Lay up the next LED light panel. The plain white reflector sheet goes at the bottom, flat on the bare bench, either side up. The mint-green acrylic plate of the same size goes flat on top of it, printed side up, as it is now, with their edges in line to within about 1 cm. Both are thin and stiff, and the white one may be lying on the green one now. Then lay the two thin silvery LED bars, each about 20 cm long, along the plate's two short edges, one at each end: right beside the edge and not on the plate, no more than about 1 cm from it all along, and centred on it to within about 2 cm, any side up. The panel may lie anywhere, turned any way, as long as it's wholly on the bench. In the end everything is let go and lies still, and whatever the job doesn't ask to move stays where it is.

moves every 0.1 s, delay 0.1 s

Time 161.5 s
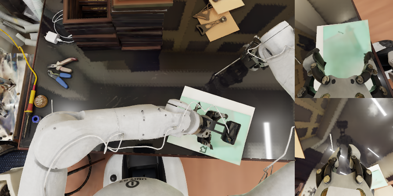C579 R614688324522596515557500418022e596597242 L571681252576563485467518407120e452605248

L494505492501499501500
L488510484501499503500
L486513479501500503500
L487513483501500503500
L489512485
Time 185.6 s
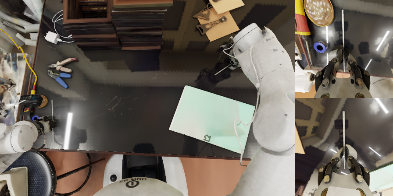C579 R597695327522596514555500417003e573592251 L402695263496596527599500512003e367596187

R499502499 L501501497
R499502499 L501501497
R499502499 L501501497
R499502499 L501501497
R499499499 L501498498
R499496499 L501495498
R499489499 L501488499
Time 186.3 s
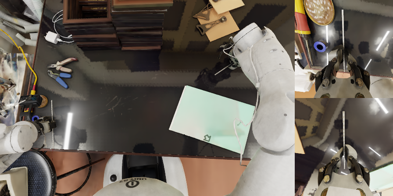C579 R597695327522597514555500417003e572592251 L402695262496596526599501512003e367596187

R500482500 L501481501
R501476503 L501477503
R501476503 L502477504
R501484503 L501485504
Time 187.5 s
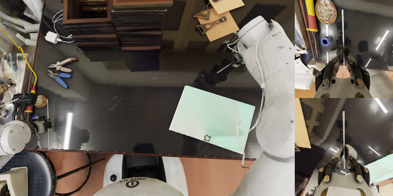C579 R596686326522597514555499417003e572588249 L402686262496597526599500512003e369592184

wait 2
R502500491501498500498 L513499502500502500498
R503500482501495500498 L525500504500503499498
R504500477500495501498 L533501504500504499498
R503499478500495501498 L535502505499504500498
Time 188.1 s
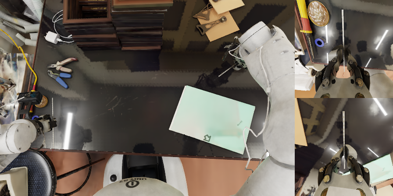C579 R597686322521596516559500419003e573584246 L409686263498596527599499510003e369592188

R504499479500496501498 L537502505499505500498
R502500487 L522502502499504500498
R502500488500497500498 L522502502500503500498e512488518
R502500484500495500498 L530501504500503499498e517485525
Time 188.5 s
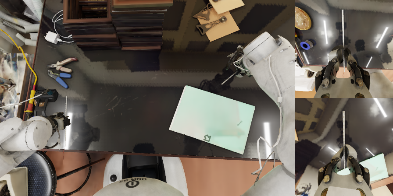C579 R598686315520597517563500423003e576580241 L421686265500597526600499505003e373589198

R503500480500496500498 L535501505500505500498
R502500486 L522501503500503500498
R502500486500497501498 L523501504500503500498
R503500483500495501498 L530501506499503500498e522488525
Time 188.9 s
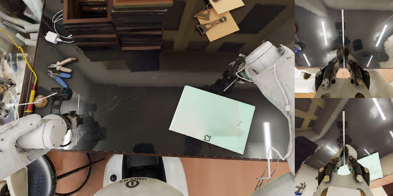C579 R599686309519597518567500426003e577576236 L432686266502596526600498500003e379584207

R504500480500496501498 L536501507500505500498e528486529
R501500487 L522500505501503500498
R501500487500497500498 L523500504500503500498
R502500483500495500498 L530500506500503500498
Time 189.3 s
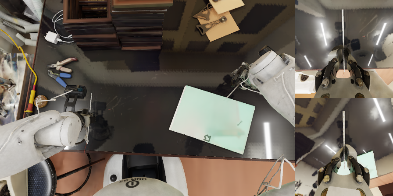C579 R601686303518597519571501430003e580573232 L444686268504597526600497496003e387581216

R504500479500496501498e512493482 L536500507500504499498e532490523
R502500487e511496487 L523501505e526488513
R501500487500497501498 L521500507501503501498
R502500483500495500498 L529500507501503500498
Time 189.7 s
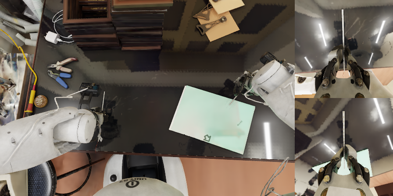C579 R602686296516597520575501434003e582571227 L456686270506597525600496491003e397578223

R503500480500496500498 L536500507500505499498
R502500487 L523500505500503500498e524494510
R502500487500497501498 L524500504500502500498e527492509
R502500483501495501498 L529500507501503500498
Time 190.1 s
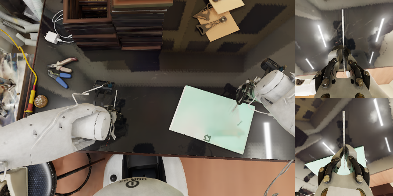C579 R603686290515597521579501438003e584569222 L467686272508597524599495487003e406577229

R503500479500496501498 L536499509501505499498
R501500486 L524500505
R502500487500497500498e507498487 L525500504499502499498e524498506
R502500484501495500498e508497484 L531501505499503500498e530498507
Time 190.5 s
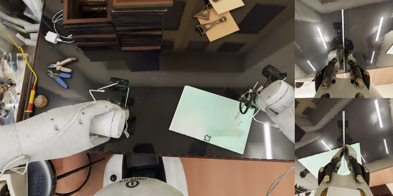C579 R604686283514597522582501443003e585567217 L479686274510596524598494482003e416577233

R502500480501496501498 L535500508501504500498
R501500486 L524499506
R502500487500497501498 L523500504500503500498
R502500484500495500498 L530500506500503500498
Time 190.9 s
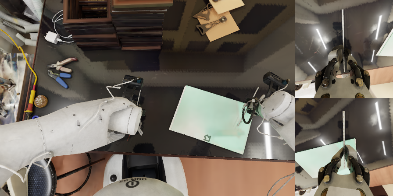C579 R605686277512597523585502447003e587566211 L491686276511596524597494478003e426577235

R503500480500496500498 L537500507500504499498
R502500487 L524500505e522501502
R503500487500497501498 L524500505500503499498e523501501
R503500483500496500498 L529500507500503500498
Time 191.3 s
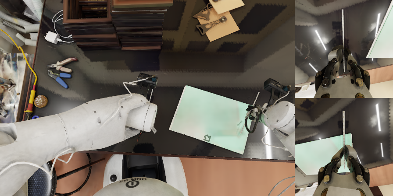C579 R606686271510597524588502452003e587565207 L503686277514596523596493473003e436579237

R503500479500496500498 L535500508500504500498
R501499487e504499486 L525500505
R502499487500498500498e505500485 L525500505501502499498
R502500483500496501498 L531500506501503499498
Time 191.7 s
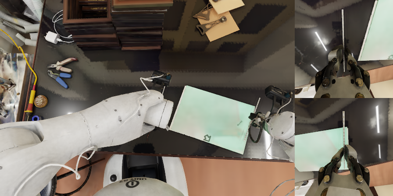C579 R607686265510597524590502457003e587564202 L514686280515596522595493469003e445582238

R502501481500496501498 L534501506500504499498
R502500487 L522501505e512514506
R501503490500498500498 L517504505e508516507
R502506490500497500498 L517507503499501500498
